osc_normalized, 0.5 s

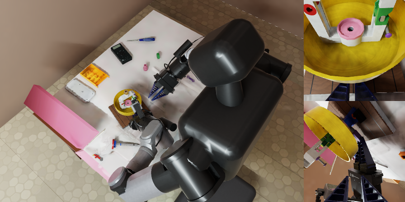R 346 -62 130, 28 79 -55, -73 -19 -65, 21. L 385 28 34, 76 -23 -60, -30 -95 -1, 10. Camera -42 415 1153, 32 -39 -86, -78 -62 -1

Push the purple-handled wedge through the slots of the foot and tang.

[0.000, 0.000, 0.000, 0.000, 0.000, 0.000, 0.61, 0.019, -0.009, 0.003, 0.000, 0.000, 0.000, 1.00]
